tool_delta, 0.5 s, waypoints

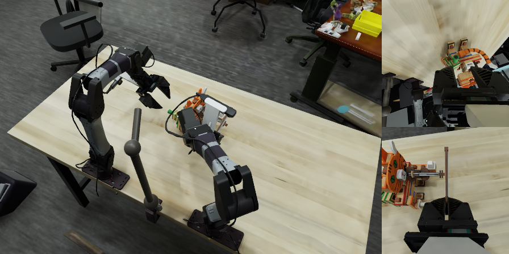R 99 908 701, 46 66 60, 80 -1 -60, 8. L -116 901 876, 54 84 -6, 58 -31 75, 50. Camera 1064, 0 78 63, 100 0 0

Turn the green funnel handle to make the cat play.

R500500500500500500492 L500490511504497496501
